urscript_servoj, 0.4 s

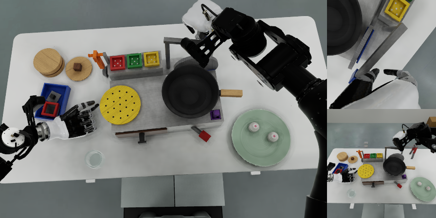R joints 96 -11 -16 48 -84 17 6, 582 -91 174, 10 5 -99, 84 54 11, 8, tips -1 131 190, -1 162 211, -15 120 160, -37 126 155, -58 132 150. L joints -49 51 -1 -70 -52 -13 32, 425 224 70, 58 -81 11, 8 -7 -99, 30, tips 6 103 200, 7 168 213, 18 115 159, 40 119 155, 62 123 151. Camera 146 -8 861, 30 2 -95, -5 -100 -4
servoj([1.6774, -0.1906, -0.2760, 0.8444, -1.4582, 0.3046, 0.1069]) # right
rq_move(234) # right
set_thumb([-0.001, 0.131, 0.190]) # right
set_index([-0.001, 0.162, 0.211]) # right
set_middle([-0.015, 0.120, 0.160]) # right
set_ring([-0.037, 0.126, 0.155]) # right
set_little([-0.058, 0.132, 0.150]) # right
servoj([-0.8563, 0.8929, -0.0175, -1.2174, -0.9149, -0.2220, 0.5522]) # left
rq_move(178) # left
set_thumb([0.006, 0.103, 0.200]) # left
set_index([0.007, 0.168, 0.213]) # left
set_middle([0.018, 0.115, 0.159]) # left
set_ring([0.040, 0.119, 0.155]) # left
set_little([0.062, 0.123, 0.151]) # left

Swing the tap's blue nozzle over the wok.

servoj([1.7168, -0.3589, -0.2433, 1.2679, -1.4007, 0.3026, -0.1558]) # right
rq_move(239) # right
set_thumb([-0.001, 0.131, 0.191]) # right
set_index([-0.001, 0.163, 0.211]) # right
set_middle([-0.015, 0.120, 0.159]) # right
rq_move(164) # left
set_thumb([0.006, 0.104, 0.200]) # left
